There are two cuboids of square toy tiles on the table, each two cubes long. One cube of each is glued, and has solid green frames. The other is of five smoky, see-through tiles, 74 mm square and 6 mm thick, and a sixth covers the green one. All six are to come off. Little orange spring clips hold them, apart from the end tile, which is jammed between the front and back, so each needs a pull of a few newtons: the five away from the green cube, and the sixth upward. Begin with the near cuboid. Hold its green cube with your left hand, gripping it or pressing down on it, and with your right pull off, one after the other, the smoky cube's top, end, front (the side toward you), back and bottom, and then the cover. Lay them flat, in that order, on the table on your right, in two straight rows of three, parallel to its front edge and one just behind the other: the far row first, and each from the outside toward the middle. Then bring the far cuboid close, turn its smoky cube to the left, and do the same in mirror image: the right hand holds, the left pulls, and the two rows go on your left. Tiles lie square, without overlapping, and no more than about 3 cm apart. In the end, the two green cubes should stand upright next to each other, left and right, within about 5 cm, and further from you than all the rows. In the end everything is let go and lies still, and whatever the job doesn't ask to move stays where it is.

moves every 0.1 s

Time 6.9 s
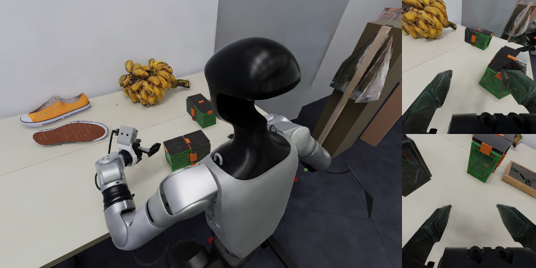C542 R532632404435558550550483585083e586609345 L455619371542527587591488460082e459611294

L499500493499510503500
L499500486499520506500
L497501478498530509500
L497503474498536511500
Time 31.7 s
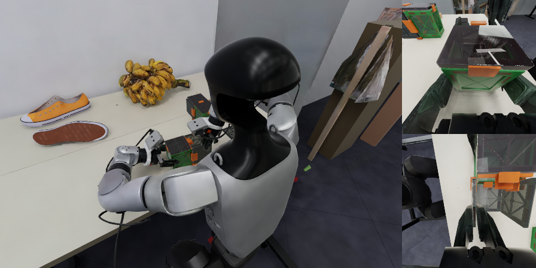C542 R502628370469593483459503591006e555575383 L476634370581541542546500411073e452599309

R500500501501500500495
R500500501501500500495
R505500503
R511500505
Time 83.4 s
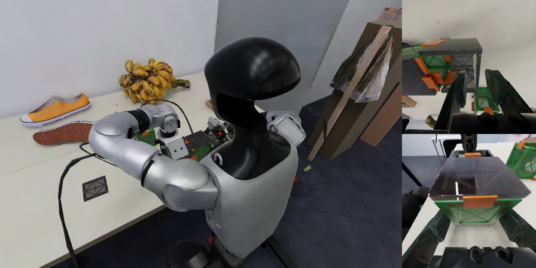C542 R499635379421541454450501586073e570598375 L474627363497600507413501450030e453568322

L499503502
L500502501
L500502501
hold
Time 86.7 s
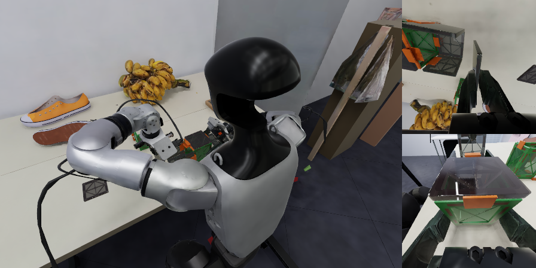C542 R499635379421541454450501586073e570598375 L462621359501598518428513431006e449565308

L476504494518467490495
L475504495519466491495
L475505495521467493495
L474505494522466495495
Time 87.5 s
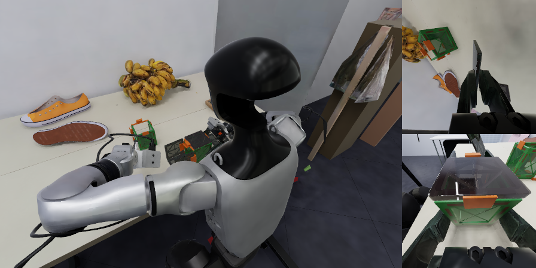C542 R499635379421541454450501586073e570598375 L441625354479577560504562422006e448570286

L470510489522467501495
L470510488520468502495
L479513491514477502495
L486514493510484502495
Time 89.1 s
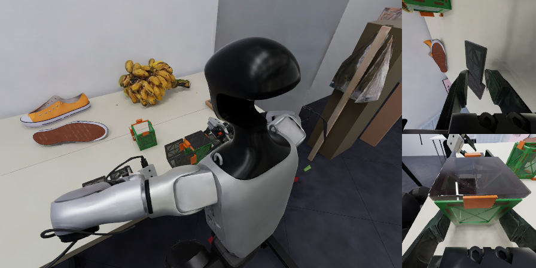C542 R499635379421541454450501586073e570598375 L433636346452560564530579447029e447579288

L506503490
L504502495
L502501497
L502502497
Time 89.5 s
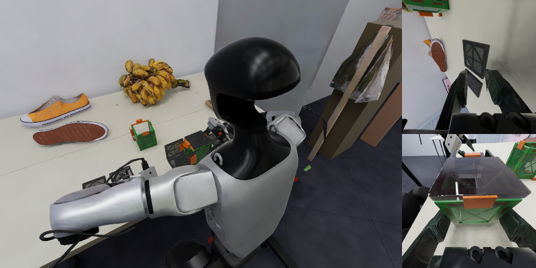C542 R499635379421541454450501586073e570598375 L434637344452560564530580447029e447579287

L502502498
L502502497
L502501498
hold
hold
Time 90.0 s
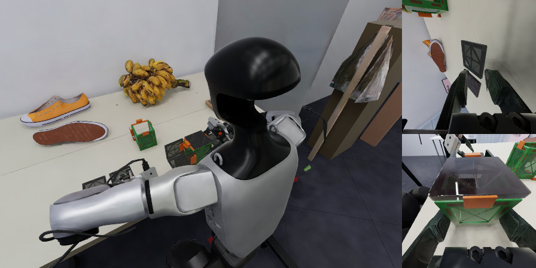C542 R499635379421541454450501586073e570598375 L435637343453561564530579447029e447579286

hold
hold
L503485497501500499500
L506470494
L515462513501499488500
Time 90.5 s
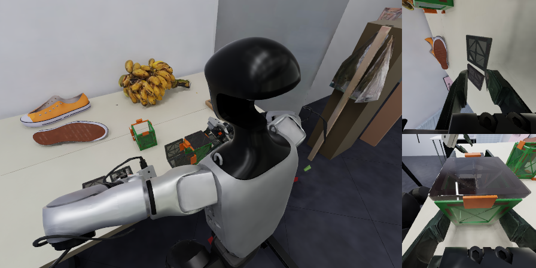C542 R499635379421541454450501586073e570598375 L435630342452561563532579447029e448575285

L524464534501498477500
L536469544497499468500
L544474542492500464500
L555482527483505464500
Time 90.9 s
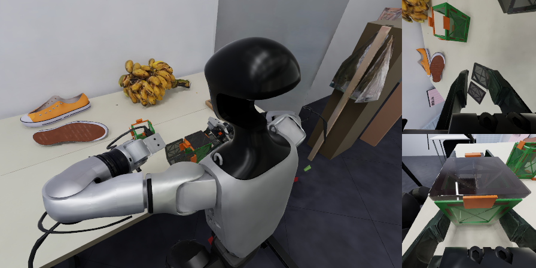C542 R499635379421541454450501586073e570598375 L448620356478578559556560442029e447571292

L563489513477509465500
L568494501473514469500
L569497496472516471500
L557500495478513478500
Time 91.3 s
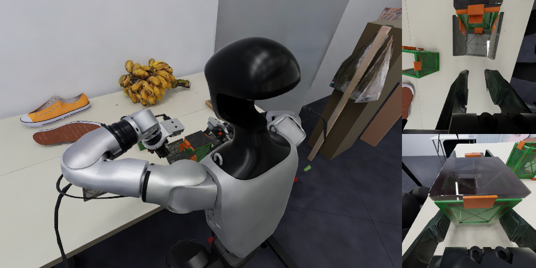C542 R499635379421541454450501586073e570598375 L471619357518593531557516419029e447569306

L545504497483510483500
L527510501491505490500
L517513505496502494500
L510516506
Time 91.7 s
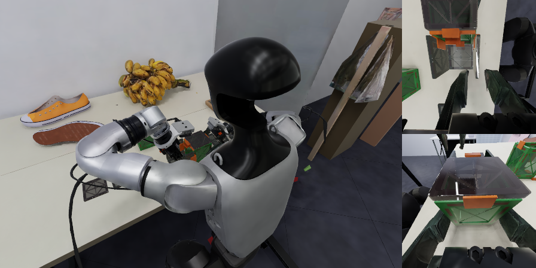C542 R499635379421541454450501586073e570598375 L481624357530594518552500415029e449572314

L510517507
L506510507
L504502506
L502497504
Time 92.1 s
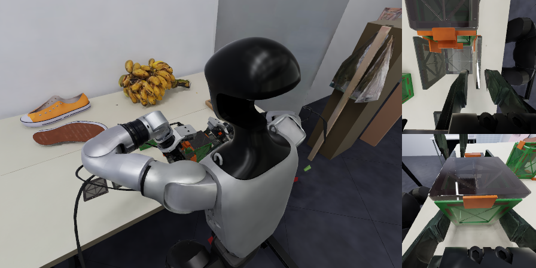C542 R499635379421541454450501586073e570598375 L482628358531594517552499415029e449575316

L503497503
L503497503
L503497503
L502497503
L501497503
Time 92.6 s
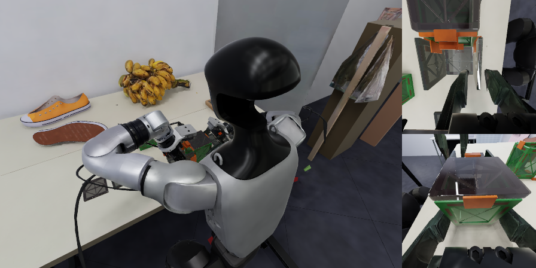C542 R499635379421541454450501586073e570598375 L482628358531593518553499415029e449575316

L501497502
L501498501
hold
hold
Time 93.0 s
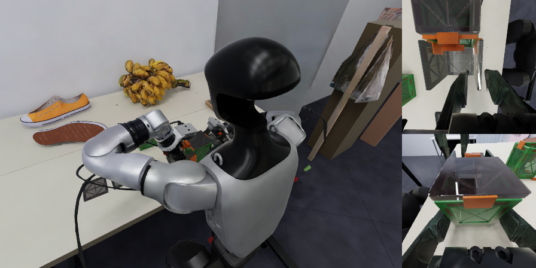C542 R499635379421541454450501586073e570598375 L482627359531593519553499415029e449574316

hold
L502500499
L504501497
L503501497500499501471
L502501497500500500471
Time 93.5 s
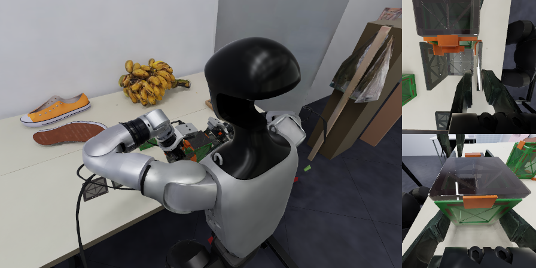C542 R499635379421541454450501586073e570598375 L483627359531593519553500415011e449574316

L501502498499500500485
L500502499500500500495
L500502499500500500495
L500502499500500500495
L495501496
L490501493
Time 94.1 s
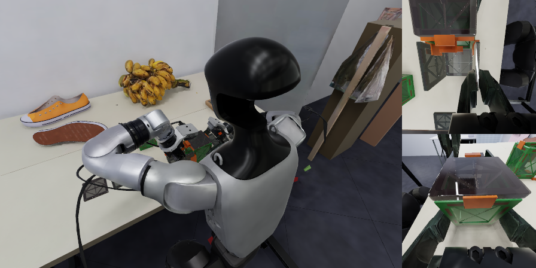C542 R499635379421541454450501586073e570598375 L483627358532593520553500415006e449574315

L486501491
L483501489
L482499489
L481496488498499502495
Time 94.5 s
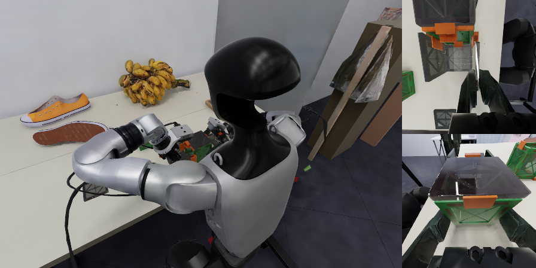C542 R499635379421541454449501586073e570598375 L479626355533592520553499415006e447573310

L480489488498498502495
L484480491
L491485495
L497494498
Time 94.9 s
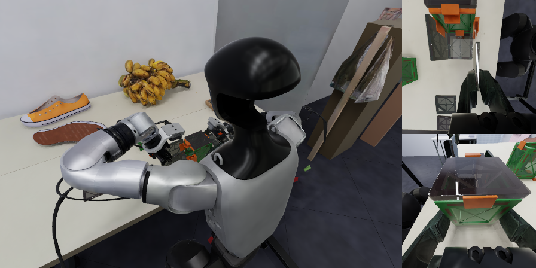C542 R499635379421541454449501586073e570598375 L474622352531593519554499416006e447570305

hold
hold
L498499500
L498499501
L499499501
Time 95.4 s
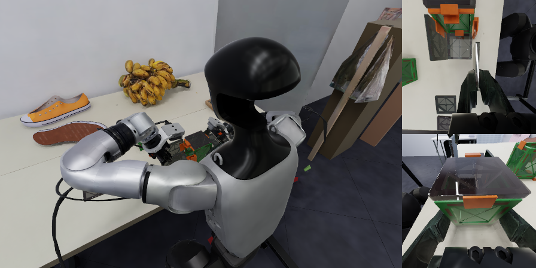C542 R499635379421541454449501586073e570598375 L474622352531593519554499416006e447570304

hold
hold
L481500501506499508495
L463502502512498517495
L451506505521499523495
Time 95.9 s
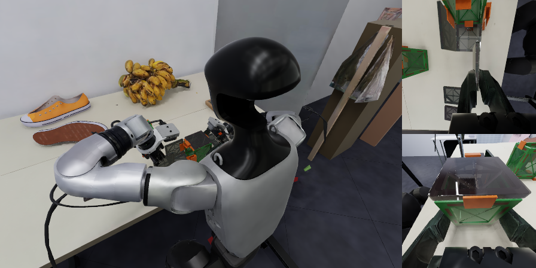C542 R499635379421541454449501586073e570598375 L465621352519594529555514418006e447569299

L451509507526501525495
L461511512532504522495
L473511516535508520495
L484511518534510516495
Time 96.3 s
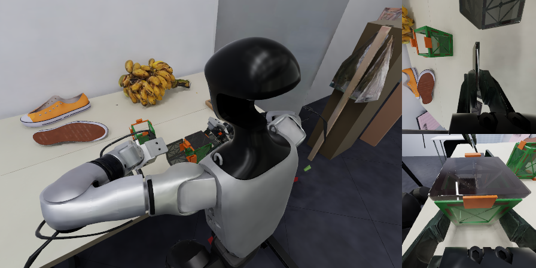C542 R499635379421541454449501586073e570598375 L451626355497579561544556430006e448572287

L490510518533511514495
L494512513525508510495
L495515507516505507495
L498517503508503503495
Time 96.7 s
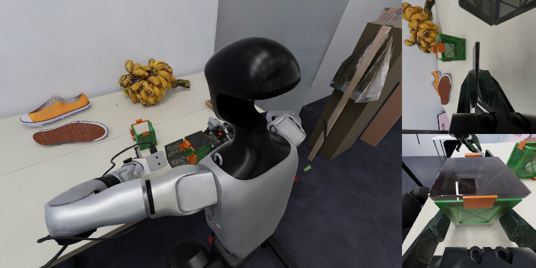C542 R499635379421541454449501586073e570598375 L449630360495558581531578446006e448576286

L499520500503501501495
L499515498
L500508497
L500505496
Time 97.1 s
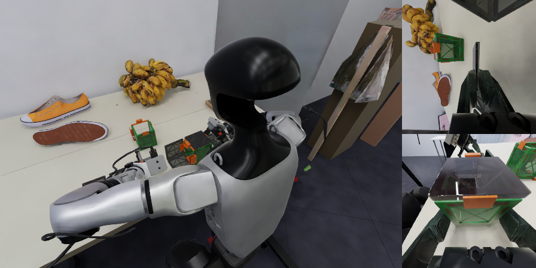C542 R499635379421541454449501586073e570598375 L448634361495555583530580448006e447579287

L501505496
L503507492499500499525
L506508488498500499525
L507508486499500499517
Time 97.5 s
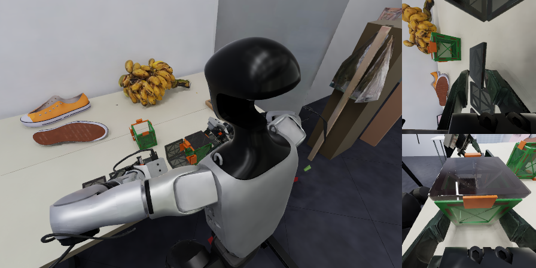C542 R499635379421541454449501586073e570598375 L449635358495556583530580448027e447579287

L508506486
L508506486
L508505486
L506504490
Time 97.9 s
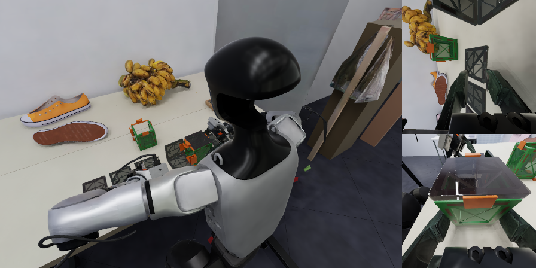C542 R499635379421541454449501586073e570598375 L451636355495556583530580448028e448579285

L504504494
L502503497
L502503496
L502503497
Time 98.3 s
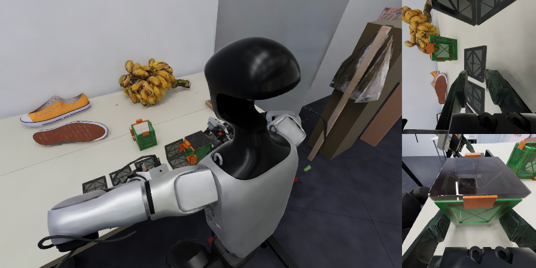C542 R499635379421541454449501586073e570598375 L452637354495555583530580448028e448579284

L502503497
L502502497
L502501498
hold
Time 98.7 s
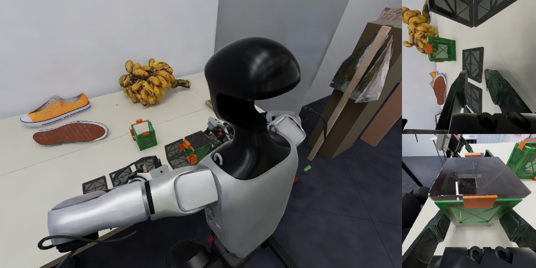C542 R499635379421541454449501586073e570598375 L452637354495556583531580448028e448579284

hold
hold
L502485497
L505469494499500499500
L511458513494499490500
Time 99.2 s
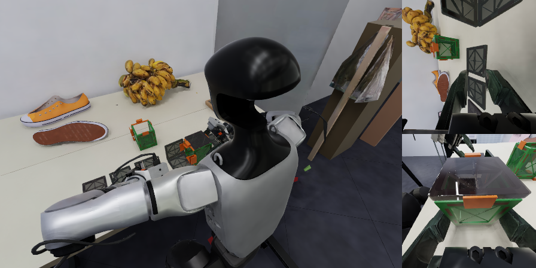C542 R499635379421541454449501586073e570598375 L452631352494558582531579446028e449575283

L518456534489499480500
L523460547480499472500
L524465549473498469500
L524480536462497474500
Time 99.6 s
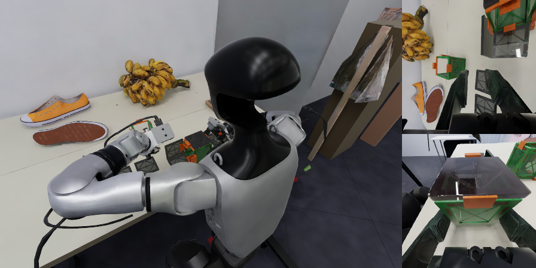C542 R499635379421541454449501586073e570598375 L462618369516575564548551428028e447573296

L526492521455497479500
L521504508459498486500
L515510503466498490500
L508514503480497495500
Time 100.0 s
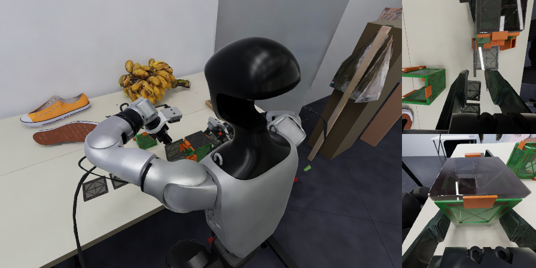C542 R499635379421541454449501586073e570598375 L471621373531592522552504414028e451572319

L506515506491498498500
L504516507
L506517508
L504508508
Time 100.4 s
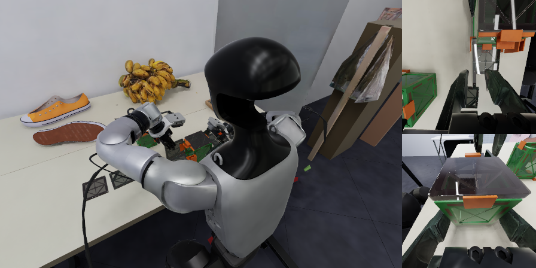C542 R499635379421541454449501586073e570598375 L473628373532593517553497415028e453575324

L502500507
L501496506
L502496505
L502496505
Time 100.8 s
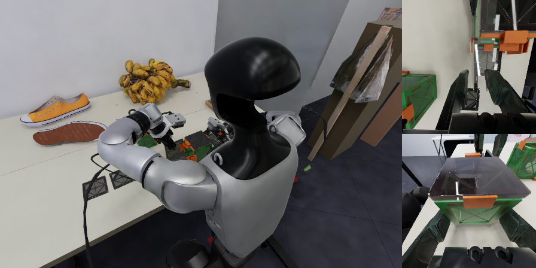C542 R499635379421541454449501586073e570598375 L473629374531593517553498415028e453576324

L501496504
L501496503
L501496503
L501497502
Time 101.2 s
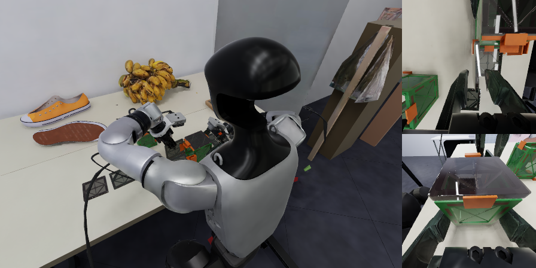C542 R499635379421541454449501586073e570598375 L473628375531593518553499415028e453575324

hold
hold
hold
L500500500500500500471
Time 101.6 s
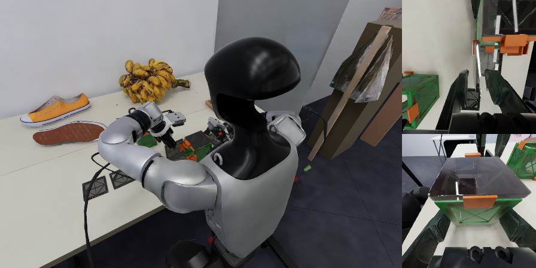C542 R499635379421541454449501586073e570598375 L473628375531593519553499415022e453575324

L500500500500500500471
L500500500500500500485
L500500500500500500495
L500500500500500500495
L500500500500500500495
L494500496
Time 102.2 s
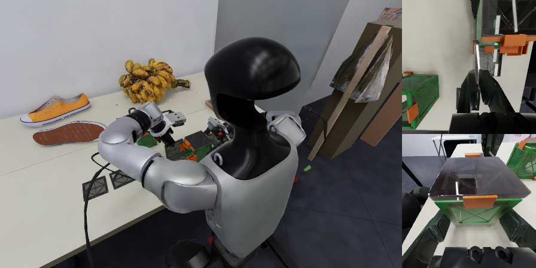C542 R499635379421541454449501586073e570598375 L473627375532593518553499415006e453575324

L487500492
L482499489
L479500487
L479491487
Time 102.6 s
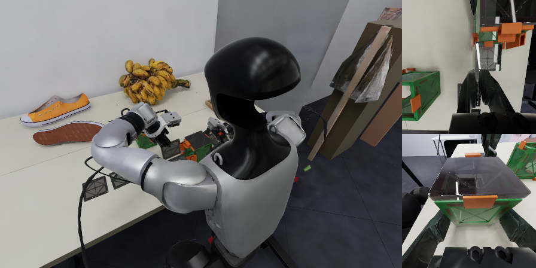C542 R499635379422541453449501586073e570598375 L469626373533592519552500414006e451574321

L480481488
L489485492
L497494496
L499501497
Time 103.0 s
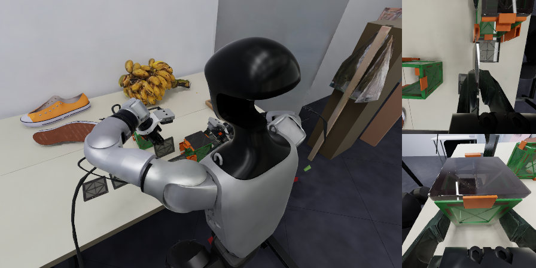C542 R499635378422541453449501586073e570598375 L465621371532593519553499415006e450572318

L498501498
L498501498
L498501498
L499501499
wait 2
L487502490509502503495
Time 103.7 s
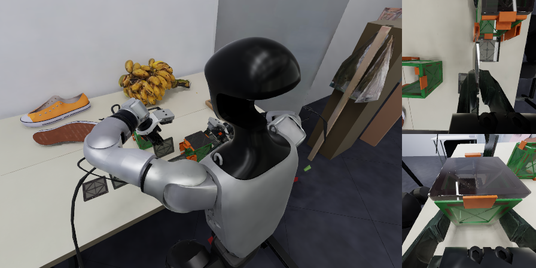C542 R499635378422541453449501586073e570598375 L464621370531593520553501415006e450572315

L473503482518504506495
L461503474529507509495
L461501474536512511495
L459499469539513513495
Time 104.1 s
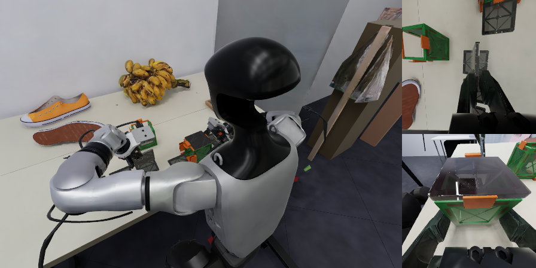C542 R499635378422541453449501586073e570598375 L446625357521585548549533419006e447573293

L461497468540514514495
L464497462534511513495
L463500454528506513495
L467502445519499511495
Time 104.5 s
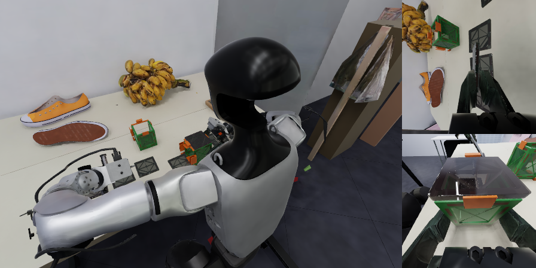C542 R499635378422541453449501586073e570598375 L432626342513564575533569435006e450572280

L469506438512495510495
L472507436507491509495
L474508437504490508495
L481511453502492506495
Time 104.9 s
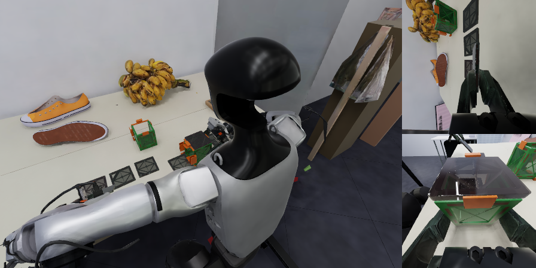C542 R499635378422541453449501586073e570598375 L423628322500556583530579446006e452572277

L487515469500494504495
L493520483499496501495
L495522488498497501495
L496515491498498501495
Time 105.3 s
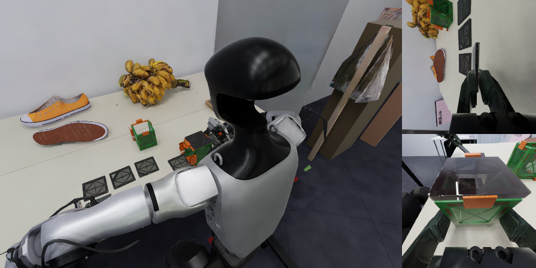C542 R499635378422541453449501586073e570598375 L422634319498554584530580449006e451577278

L496508490498498501495
L497505490497498500495
L498505491497498500495
L501507487497498500525
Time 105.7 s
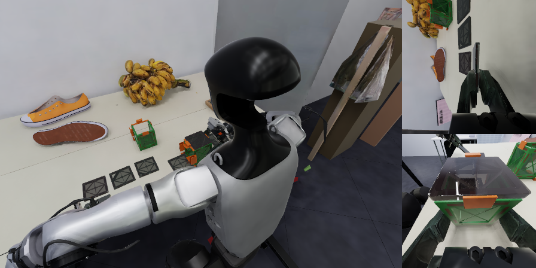C542 R499635378422541453449501586073e570598375 L421634318497554584529581449009e450578278

L504508483497498500525
L506507482498499500517
L505505484
L505506483
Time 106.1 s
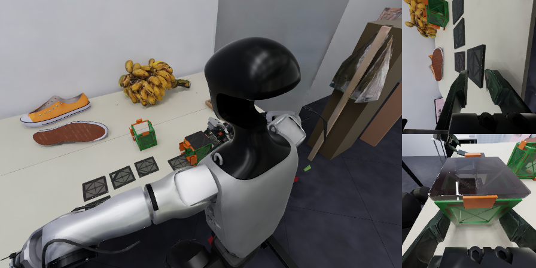C542 R499635378422541453449501586073e570598375 L423636314497555584530580449029e451578277

L506506483
L504505487
L501503491
L499502493
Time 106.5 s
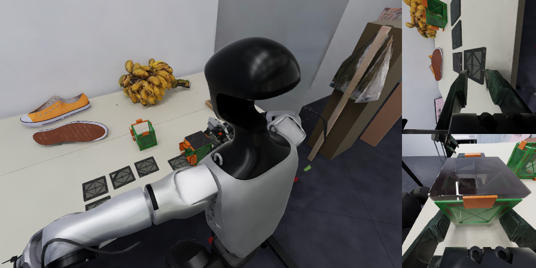C542 R499635378422541453449501586073e570598375 L425637312497554584530581449029e451578276

L499502493
L499502493
L500502493
L499501494
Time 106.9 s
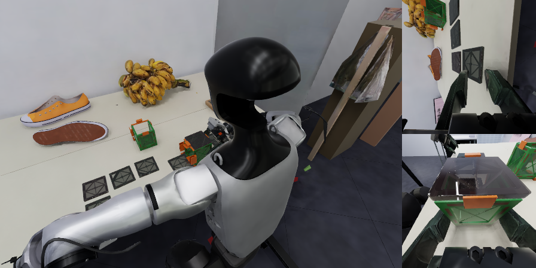C542 R499635378422541453449501586073e570598375 L425637311496555583530580448029e451578276

L499500496
hold
hold
hold
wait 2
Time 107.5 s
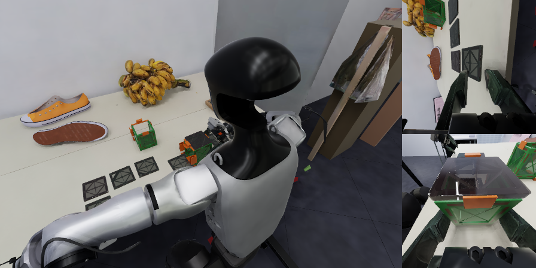C542 R499635378422541453449501586073e570598375 L425637310496556583530580448029e452577276

L505485499500500498540
L509469497500499497540
L522474523502499485538
L532489552504498475519
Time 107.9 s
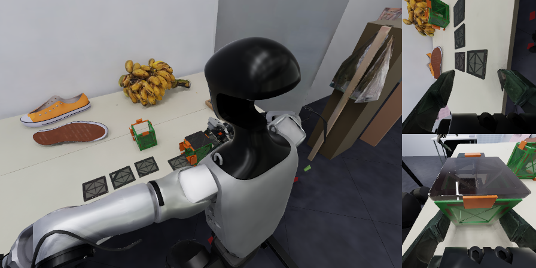C542 R499635378422541453449501586073e570598375 L428631312499558581538575446076e453570275

L538497570504498469508
L539498572501498469500
L543499570493501471500
L548499567486504473500
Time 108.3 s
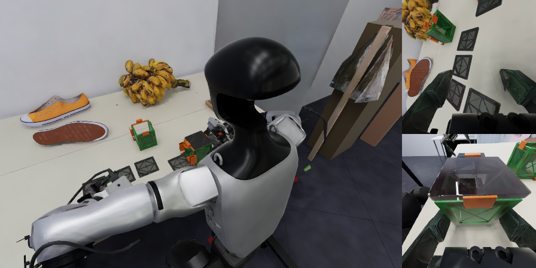C542 R499635378422541453449501586073e570598375 L441631335519560578561555443080e452572278

L556498560476509477500
L562499554469514479500
L562500547467517483500
L559502541467516486500
